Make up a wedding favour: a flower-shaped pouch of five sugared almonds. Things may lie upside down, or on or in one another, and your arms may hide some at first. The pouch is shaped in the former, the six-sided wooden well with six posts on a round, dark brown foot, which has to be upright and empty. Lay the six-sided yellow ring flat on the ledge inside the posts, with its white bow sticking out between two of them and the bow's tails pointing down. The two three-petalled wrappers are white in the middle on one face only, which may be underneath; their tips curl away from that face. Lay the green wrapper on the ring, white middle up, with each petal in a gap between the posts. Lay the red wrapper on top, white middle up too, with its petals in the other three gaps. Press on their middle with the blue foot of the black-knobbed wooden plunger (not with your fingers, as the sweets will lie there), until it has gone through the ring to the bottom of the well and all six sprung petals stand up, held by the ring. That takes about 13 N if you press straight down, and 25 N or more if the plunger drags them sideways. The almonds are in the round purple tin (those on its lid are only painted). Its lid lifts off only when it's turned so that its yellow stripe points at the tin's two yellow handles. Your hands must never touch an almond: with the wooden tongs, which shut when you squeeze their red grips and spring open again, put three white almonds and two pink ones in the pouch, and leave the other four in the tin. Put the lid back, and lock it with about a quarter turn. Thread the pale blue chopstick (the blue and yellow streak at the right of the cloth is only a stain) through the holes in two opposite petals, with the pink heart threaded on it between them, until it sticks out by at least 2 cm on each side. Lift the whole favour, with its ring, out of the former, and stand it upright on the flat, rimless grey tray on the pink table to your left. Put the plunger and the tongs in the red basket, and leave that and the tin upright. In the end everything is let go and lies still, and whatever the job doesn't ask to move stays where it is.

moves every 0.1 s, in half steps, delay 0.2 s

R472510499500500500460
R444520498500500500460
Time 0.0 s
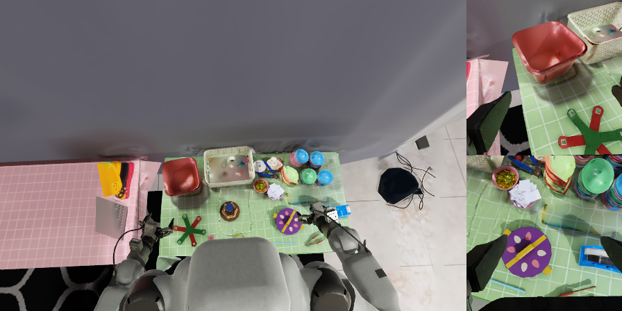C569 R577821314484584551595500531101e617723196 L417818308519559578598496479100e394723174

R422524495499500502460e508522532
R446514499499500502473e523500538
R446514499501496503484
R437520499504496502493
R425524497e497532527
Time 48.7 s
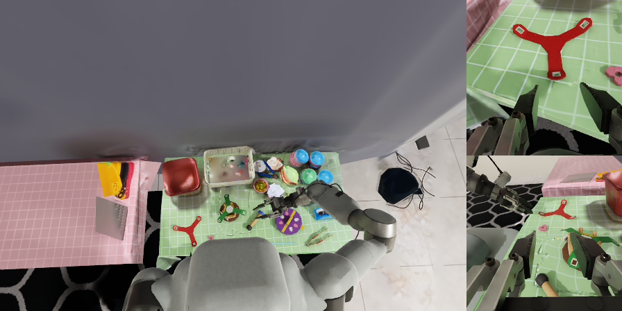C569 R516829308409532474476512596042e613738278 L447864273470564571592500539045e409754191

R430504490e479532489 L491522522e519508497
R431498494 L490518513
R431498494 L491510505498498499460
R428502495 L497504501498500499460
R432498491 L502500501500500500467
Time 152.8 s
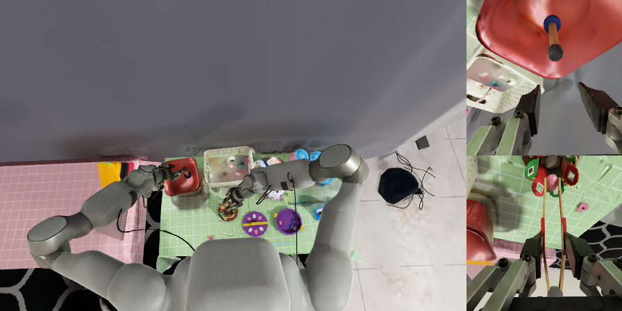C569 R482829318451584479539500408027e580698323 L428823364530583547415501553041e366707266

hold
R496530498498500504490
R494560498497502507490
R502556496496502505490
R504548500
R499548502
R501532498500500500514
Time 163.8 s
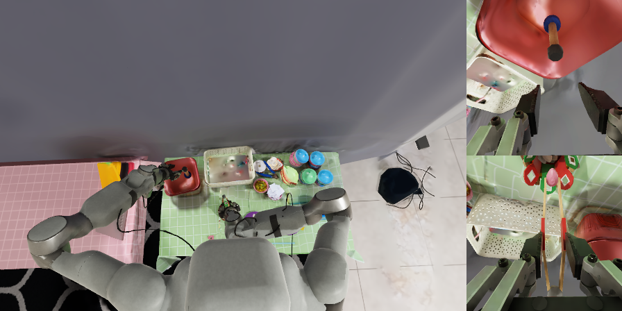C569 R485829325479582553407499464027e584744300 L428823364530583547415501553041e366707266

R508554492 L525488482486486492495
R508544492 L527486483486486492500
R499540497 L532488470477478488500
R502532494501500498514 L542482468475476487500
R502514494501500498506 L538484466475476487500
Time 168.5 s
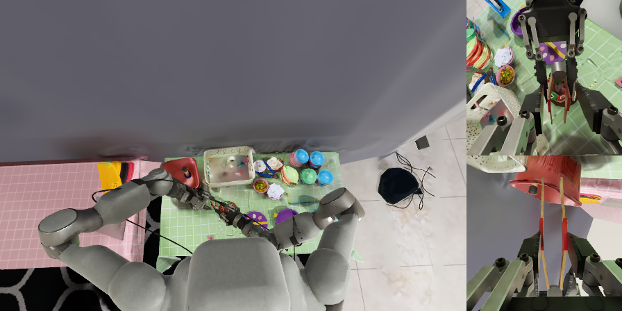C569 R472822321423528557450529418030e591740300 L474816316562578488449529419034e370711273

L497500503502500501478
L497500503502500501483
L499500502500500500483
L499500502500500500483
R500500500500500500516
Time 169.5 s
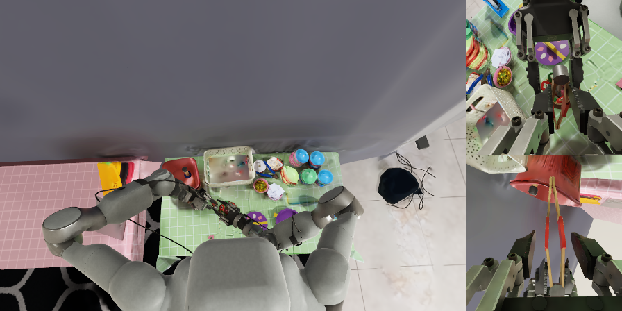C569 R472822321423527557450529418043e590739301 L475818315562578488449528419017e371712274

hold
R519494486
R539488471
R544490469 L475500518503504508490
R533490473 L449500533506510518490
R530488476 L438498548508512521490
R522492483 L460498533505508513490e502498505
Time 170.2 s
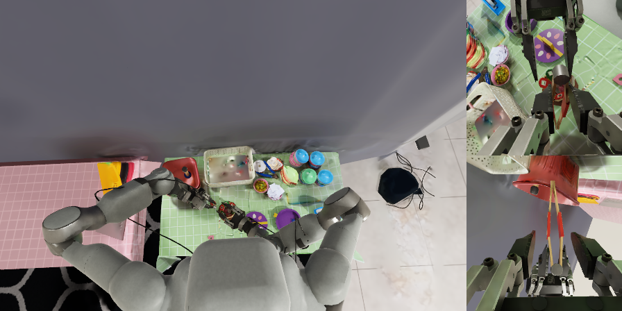C569 R478820316423527557450529419043e594737299 L472818317558580487445527421017e371712275

R509498493e493492512 L458500532505508513490e502502505
Re484494517 L448502536508512517490
L440498548509514519490
L461498536505508513490
L460500533505508513490
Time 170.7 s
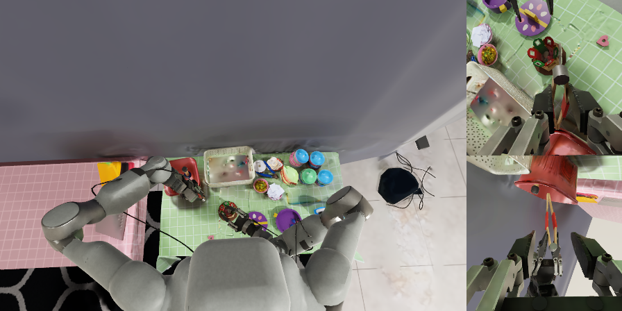C569 R481819314423527557450529419043e595735300 L458818326544589486433522429017e372710277

L446502536507512518490
Re486496512 L439500546509512519490
Re486496513 L461500531505508513490
L458504528505508513490
L447508534506512518490e509506510
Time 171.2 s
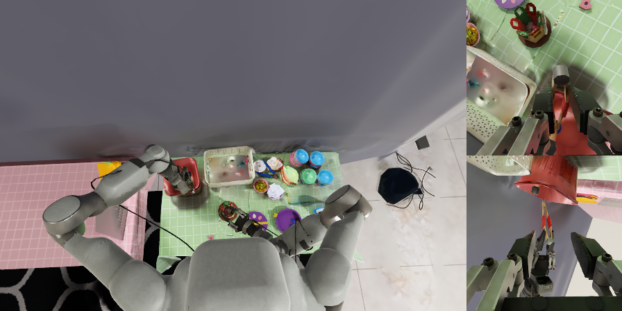C569 R482819314423527557450529419043e595735301 L446818335530595488424516437017e374707282

L440508540507512520490e510506513
L465504531506508511490
L474512521504506510490
Re486496512 L472518519504506510490
Re486496513 L474518515502506510490
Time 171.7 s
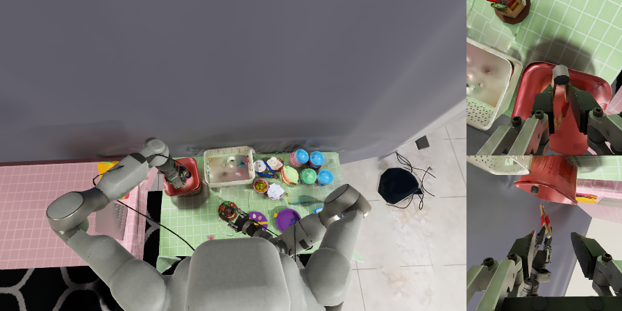C569 R482819314423527557450529418043e594735302 L435819343516598491417508444017e376707284

L477516512501504507490
L483514510501504507490
L485510509502504505490
L489508506502504505490
L490508504
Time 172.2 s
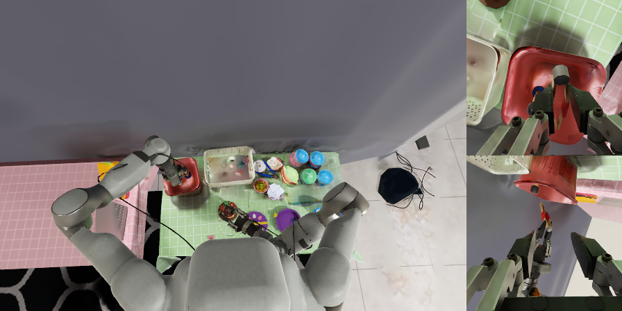C569 R481818314423527557450529418043e592734303 L429823346508599493414503449017e378708287

L492508503
L490508504501502503490
Re490498509 L490508502
Re490498509 L495508502501502503490
L496506500
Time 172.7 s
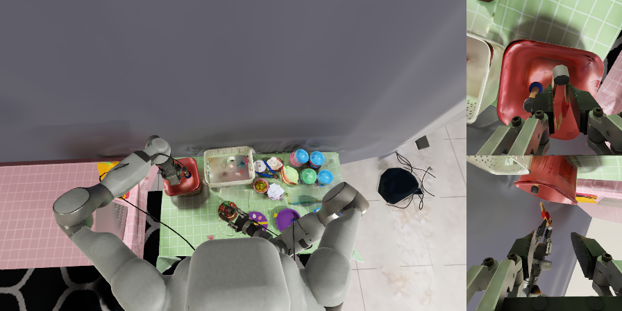C569 R482819314423527557450529419043e592734303 L427824348506600494413502450017e379709287

L499504497
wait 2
R501506509492510503500 L499532497
R500510520484518506500 L501562498499498502490
R495508517483516508500 L499568493
R494508515483516508500 L496566494
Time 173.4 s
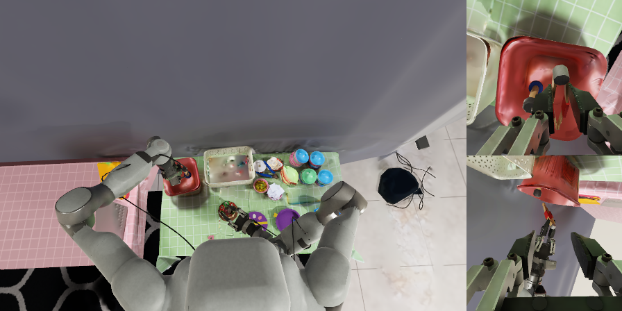C569 R482820315425529560446525420043e591735304 L427829349505600495413501451017e380710288

R496510516482520507500e513520475 L494570498497498503490
R495508513482518507500e517522470 L495566496
R505512513479520508500 L497566497
R510516513478524510500 L494570498
R507510505486516507500 L496550494
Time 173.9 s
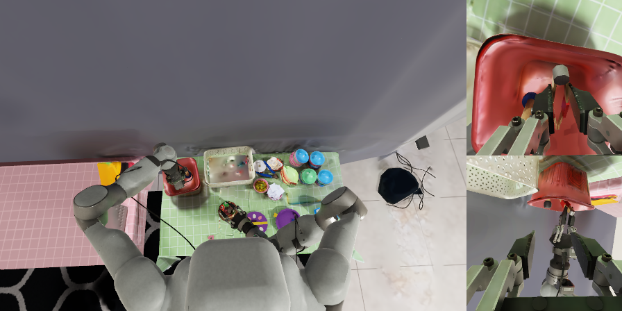C569 R482823320434535566432508427043e593739299 L427845348503600493413500450017e386718292

R510512502484516506500e521520466 L495534496
R516516504476524510500e528524455 L495530502
R520520504474530511500 L496520498499498502517
R517516501473528512500 L497508497499498502517
R520518500474526511500e521520457 L500500500500498500514
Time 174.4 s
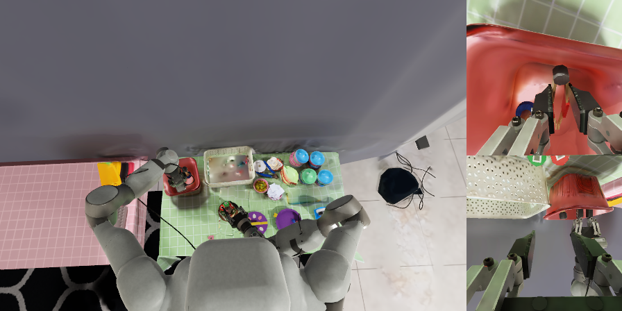C569 R486827322444543571419491442043e596743293 L427856348503600493414499450018e391724293

R520518500474526511500e526522448
R525522498474530511500
R522518499474528511500
R523518497474528511500e519516456
R522516499476528511500e522518444
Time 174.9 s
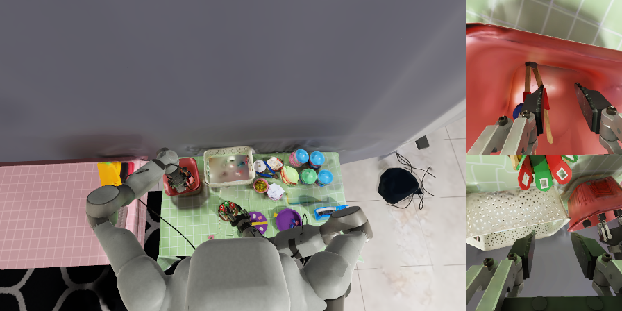C569 R492833321458556571409471469043e600747284 L426856348503600493414498449033e391724293

R523520492476524510500 L500470500
R519514497482520507500 L500440500
R517510501483518508500e512510462 L503424508
R516512498483518508500e513514453 L508422508
R521516496482520507500 L507424503
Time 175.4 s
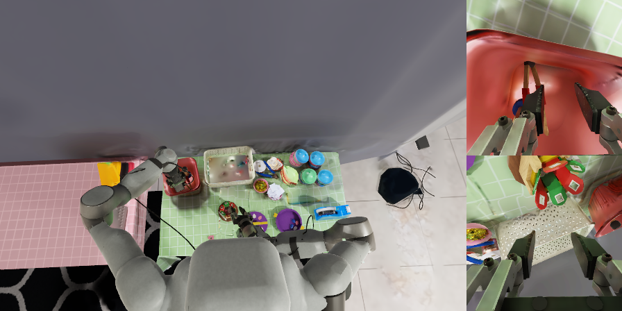C569 R497838320467567566408460496043e603750276 L425849347502600492414498448033e388721292

R517514496482518507500 L505424504
R522514499479522508500 L505454504
R526516496476526510500e508512456 L505482504
R526516496476528510500e507516447 L503498499
R527520492474528511500
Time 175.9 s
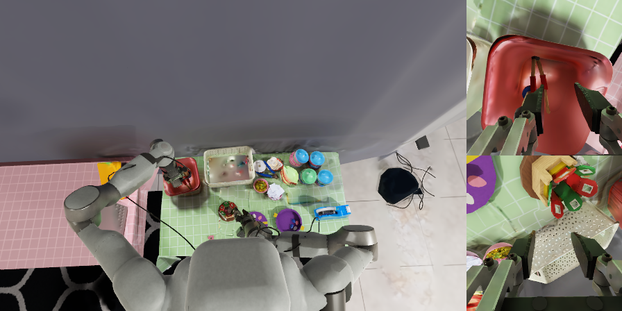C569 R502842319474577558413455520043e605752269 L426834348503600493414499449033e382713290

R527520494474528511500
R528518497476528510500
R528518495475528509500e503510462
R530518495475528509500e503510458
R529518493474528511500
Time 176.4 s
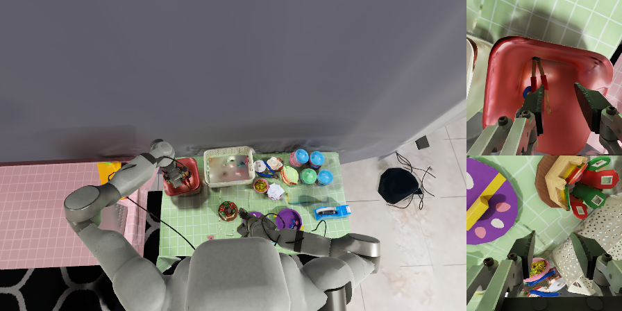C569 R508847316479587544426456551043e606754261 L426834348503600493414499449033e382713290

R528518490474528511500
R532518492475528509500
R532518492475528509500e498508469
R533516488475528507500e497508466
R529516484475528509500
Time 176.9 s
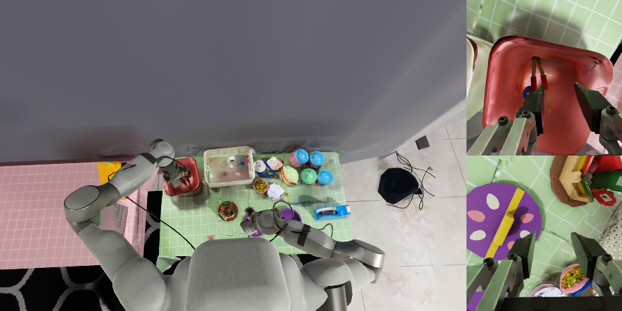C569 R515852313479594527447466577043e607755254 L426834348503600493414499449033e382713290

R527514483474528511500
R529514482475528509500
R531512483475526507500
R526510485480522507500
R524510490485518505500e495506476
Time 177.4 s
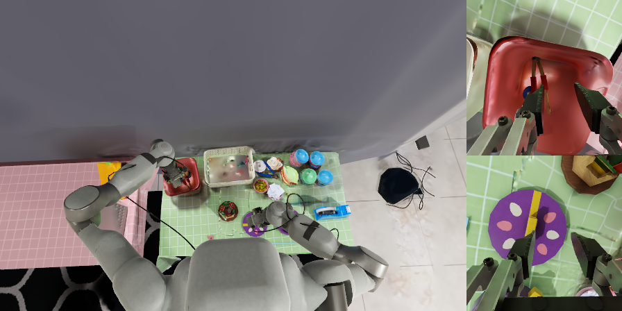C569 R520855307474596510470482594043e607756248 L426834348503600493414499449033e382713290

R516508494490510502500e492510479
R508506492492508503500
R508504492490508502500
R510506491490508502500
R509504495492510503500
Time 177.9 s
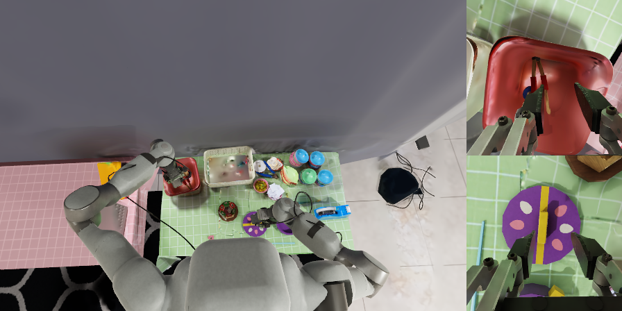C569 R524856305471596502482492598043e607756244 L426834348503600493414499449033e382713290

R509504493492510503500
R510506491490508502500
R509506495493506501500e490508487
R504504500e490508487
hold
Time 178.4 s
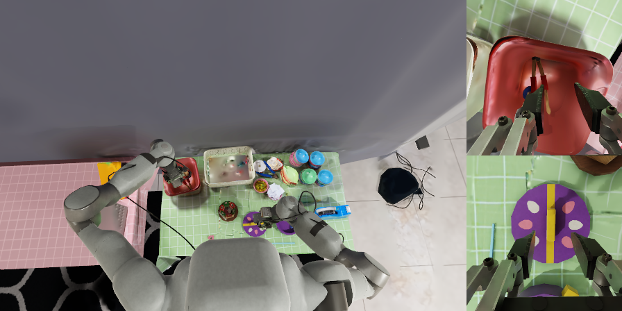C569 R526857303469595497489499599043e607757243 L426834348503600493414499449033e382713290

hold
hold
R491530496
R481558494
R483552493
R491538496
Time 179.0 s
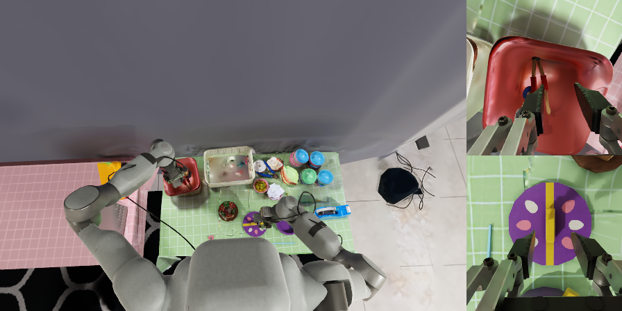C569 R525861303468595497490500600043e604759242 L426834348503600493414499449033e382713290

R492536503
R494524499500500500460
R498508499500500500460
R500500504503500499469
R499500502503500499488
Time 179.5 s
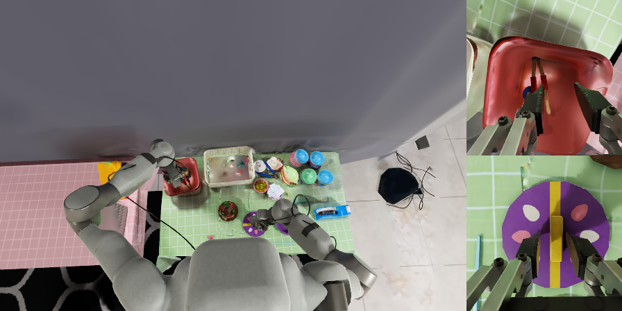C569 R522869302468595497490500600022e599762242 L426834348503600493414499449033e382713290

R500500500500500500489
R500500500500500500489
R500500500500500500489
R508460501500504500490
R516418503500508500490
R539428510502516501490
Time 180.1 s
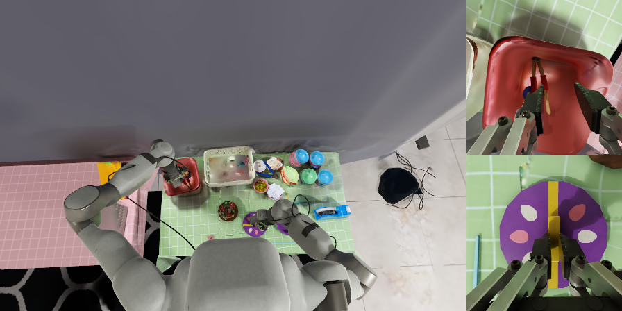C569 R523868302469595497491500600012e600761242 L426834348503600493414499449033e382713290

R556460511502522501490
R562484502500522500490e520480452
R563490505500522500490e515484450
R568494505500524500490
R569496506501524498490
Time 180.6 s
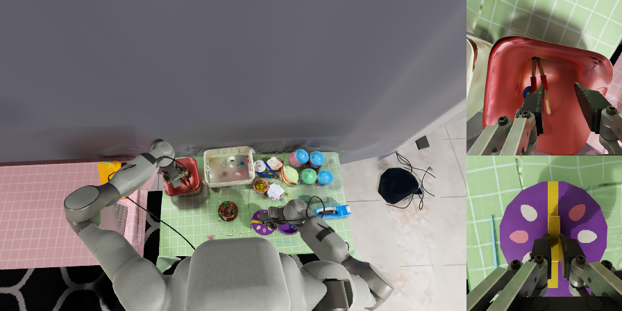C569 R534857303468595502507500600012e608755234 L426834348503600493414499449033e382713290

R570498504501524498490
R569498506500524500490
R568498505500522500490
R544500504501512498490
R536502502501510498490
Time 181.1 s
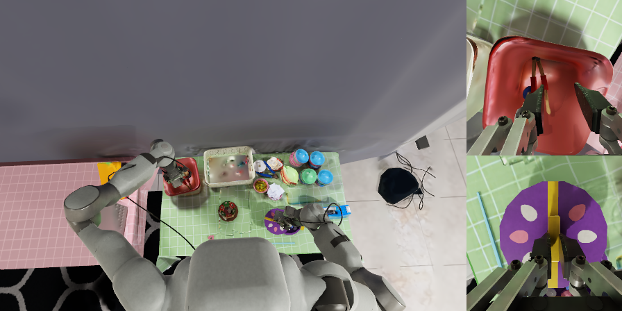C569 R550856304469595509528500596012e611750225 L426834348503600493414499449033e382713290

R533500503500512500490e492500477
R536500502500512500490e492500477
R525500502500510500490
R523500501500506500490
R519500502500506500490
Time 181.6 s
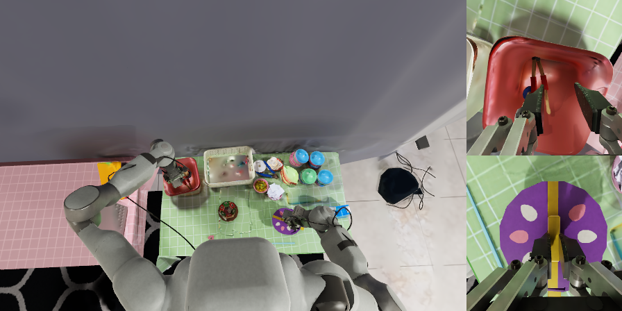C569 R559856304471595512537500593012e611749220 L426834348503600493414499449033e382713290

R516500503
R514500502500504500490
R514500502500506500490e491504490
R516500503e490506487
R511500500
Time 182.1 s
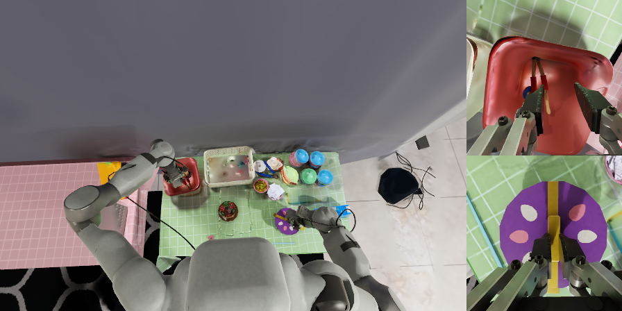C569 R562856305471595513541500591012e611748218 L426834348503600493414499449033e382713290

R508500501500504500490
R504500500
hold
hold
hold
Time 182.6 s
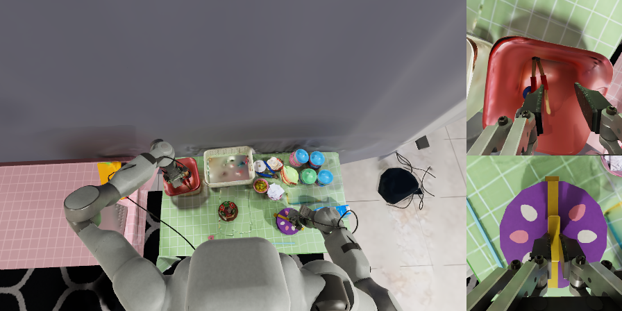C569 R564856305472595514543500590012e610749217 L426834348503600493414499449033e382713290

R502510496495504487490
R503520493488506473490
R489518500493502486490
R487516505
R500514500e477518492
R495508502e474518489
R489502506502500505490
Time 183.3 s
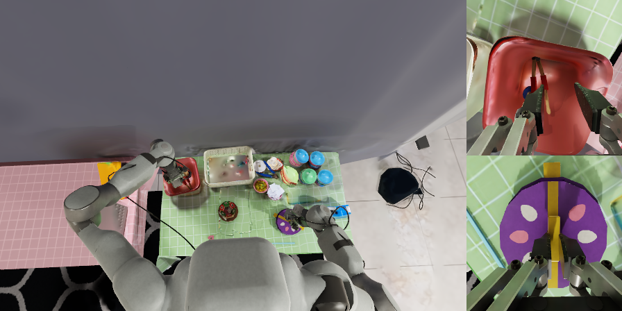C569 R565860304483598509546499589012e608752220 L426834348503600493414499449033e382713290

R496506505505500509490
R502510501506500511490
R504508495502500505490
R506508496502502505490e482508481
R502508501506500511490e479508478
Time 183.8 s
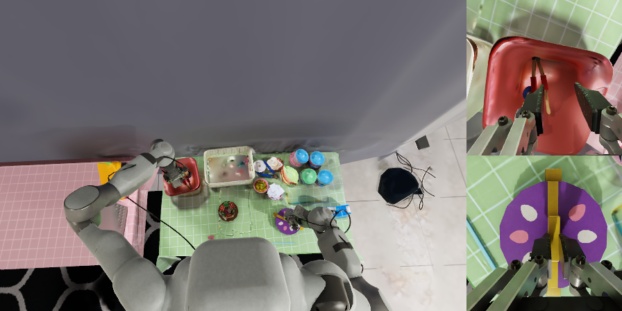C569 R563862305477597512545499589012e604754217 L426834348503600493414499449033e382713290

R504508495503502508490
R508506497499502502514
R501502498500500500506
hold
hold
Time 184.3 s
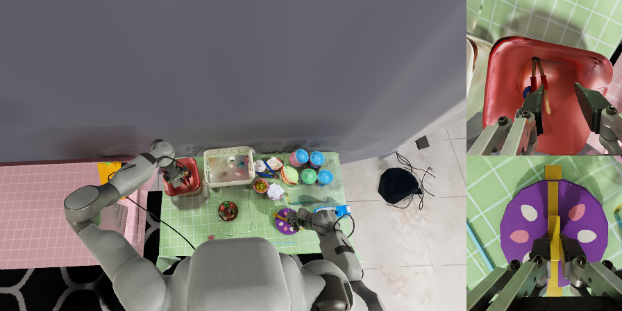C569 R564863304472595515546499589016e602755214 L426834348503600493414499449033e382713290

hold
hold
R500498500500484500500
R500500500500468500500
R506502502498462499500
R503502499498462499500
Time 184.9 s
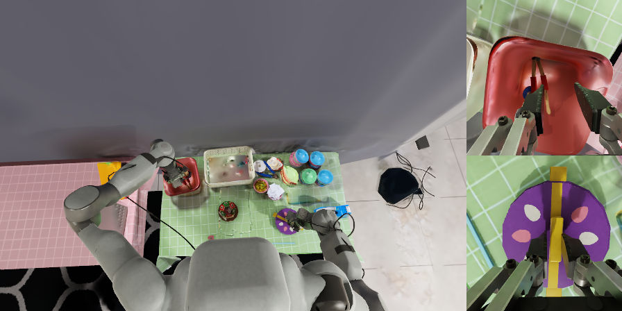C569 R563863304471595513538499592018e603754215 L426834348503600493414499449033e382713290

R504502500501464498500
R503502497501464498500
R503502497498462499500
R505502498498462499500
R506504501499464497500
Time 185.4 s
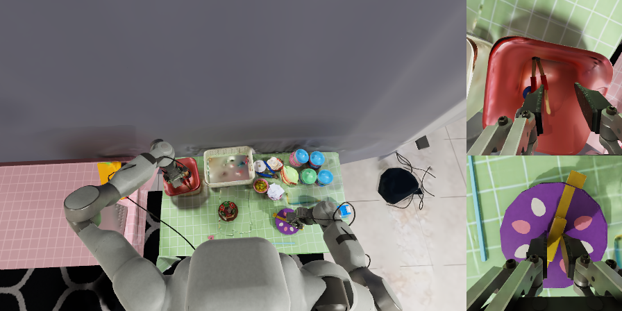C569 R563863304468595503505499600018e609752226 L426834348503600493414499449033e382713290

R505504498499464497500
R503502497498462499500
R506502496498462499500
R507504499499464497500
R507504499499464497500
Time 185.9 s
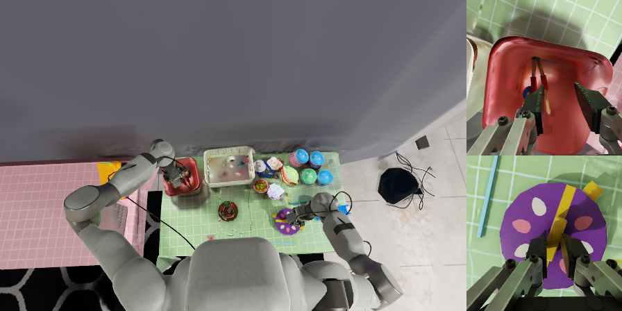C569 R563863304469595491470499595018e611752236 L426834348503600493414499449033e382713290

R505502498498462499500e510490543
R505502498498462499500e512488544
R507502499501464498500
R507502499501464498500
R508502497498462499500
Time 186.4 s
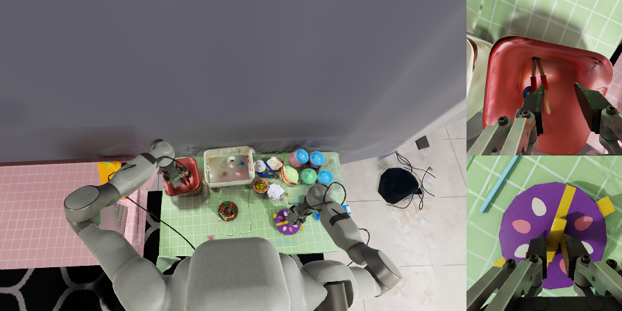C569 R564863305474595482440499580018e612751246 L426834348503600493414499449033e382713290

R504502500498462499500e505488545
R504502500499464497500e508482547
R507502499499464497500
R507502499500462500500
R505502498500462500500e504484541
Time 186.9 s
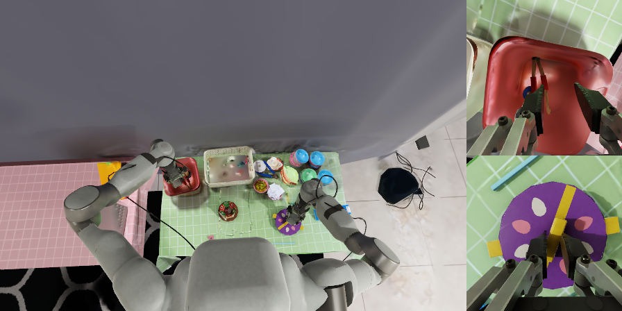C569 R564863305482595474416499555018e613749255 L426834348503600493414499449033e382713290

R503502499499464497500e506478546
R509502499499462497500
R506500501501462498500
R504502500500464500500
R505500498498478499500e512456559
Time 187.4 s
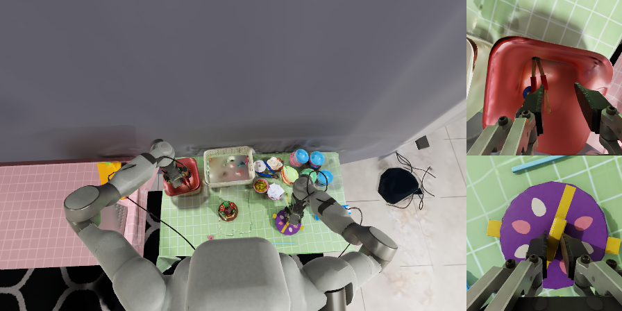C569 R564863305492595470403499523018e613746264 L426834348503600493414499449033e382713290

R515498500500492496500
R511502500
R507502499
R506500501
R504500500
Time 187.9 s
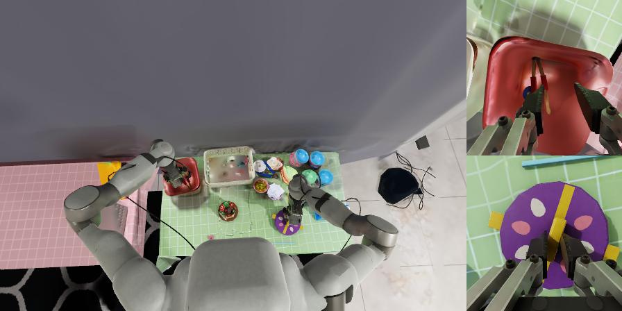C569 R564863305496595469401499510018e614741273 L426834348503600493414499449033e382713290

R504500500
hold
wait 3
R499470506500504500513 L507498490499490497491
R499442513500508500513 L511494479498478495491
R496434520502508501509 L513494475499476493493
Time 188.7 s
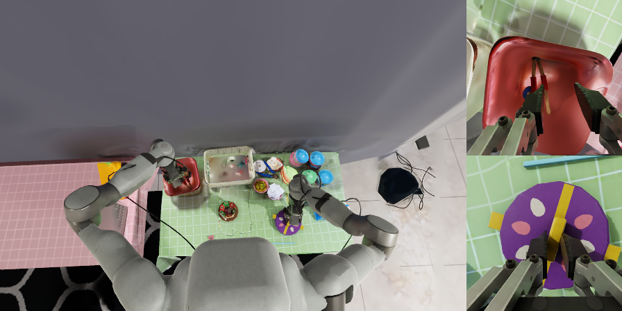C569 R565862304497595468401500511019e614740273 L427834347503600493415499448032e382713289

R484460502501520503500e524462506 L516492472499472491500
R477484484501532503500e523468497 L520492467499464491500
R481496468499534502500 L521490466499462491500
R475498466499536502500 L524490464500464489500
R477500466499536502488 L522490464500464489500
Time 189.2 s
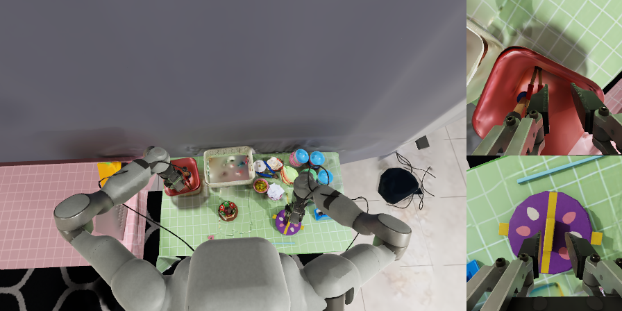C569 R563852304490595470405500530030e620732272 L430832341511599494433503426024e377713283

R475498468499536502488 L521490461498464490500
R477498466499538502492 L522490464498464490500
R475498468498536504500 L523490466500464489500e478508449
R477500466499536502500 L522490464498464488500e478506445
R477500468499538502500 L524490460499464487500
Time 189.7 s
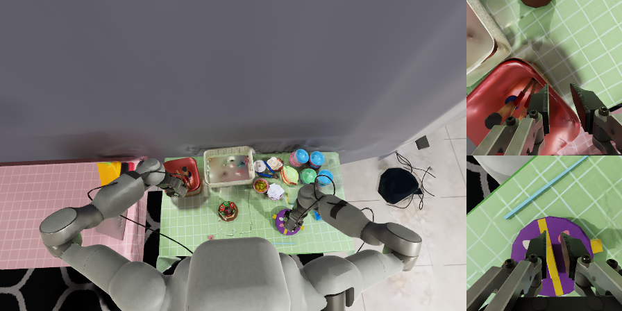C569 R558852296480595475421500561019e625729265 L435830332521598499462507408024e370712272

R475500466499536502500 L522488464499466487500
R478502469499536502500 L522490459499466487500
R477502468498536504500 L520490463500464485500
R480504470499538502500 L520490458498466484500
R479508472499538502500 L519490460500466485500
